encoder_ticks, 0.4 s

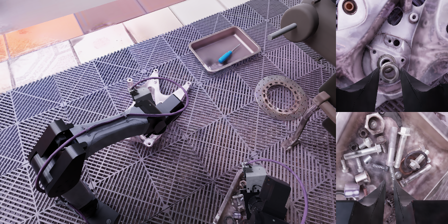R joints 8 77 41 -26 2 -28, 281 -235 48, 47 2 -88, 51 -82 25, 11. L joints -18 98 68 -48 -39 -72, 347 219 82, 36 55 -76, 85 -53 2, 31. Camera 76 -23 804, 43 25 -87, 50 -86 0
2139,2920,2516,1747,2073,1731,11,1840,3163,2827,1502,1602,1224,31

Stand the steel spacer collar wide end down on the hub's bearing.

2135,2919,2509,1750,2079,1733,11,1840,3169,2821,1503,1564,1226,0
